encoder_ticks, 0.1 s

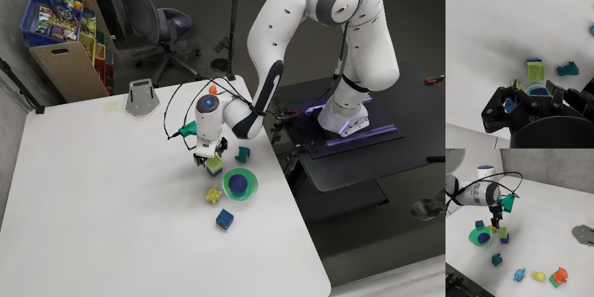R joints -16 36 20 -117 -23 149 -88, 586 50 151, 0 0 -100, -94 -34 0, 78. Camera 679 550 1040, -15 -52 -84, -96 27 0
1868,2456,2271,716,1785,3745,1043,78

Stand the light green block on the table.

1837,2428,2292,687,1787,3739,981,78
